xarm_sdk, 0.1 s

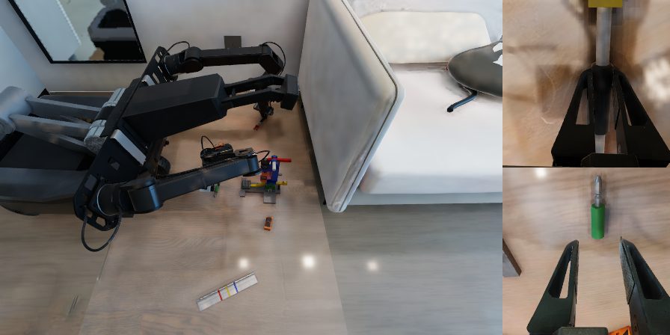R 102 -53 64, 3 0 -100, -99 14 -3, 31. L 314 457 16, 12 23 -97, 89 -46 0, 15. Camera 287 -663 980, -2 61 -79, 100 5 1
right.set_servo_cartesian([101.6, -53.0, 64.1, -178.3, 0.3, -98.2])
right.set_gripper_position(260)
left.set_servo_cartesian([314.4, 456.6, 15.6, -179.8, -14.7, 62.4])
left.set_gripper_position(123)

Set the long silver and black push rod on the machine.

right.set_servo_cartesian([102.5, -50.0, 68.3, -179.1, 1.4, -96.9])
left.set_servo_cartesian([316.2, 456.7, 21.6, -180.0, -14.8, 62.0])
left.set_gripper_position(0)
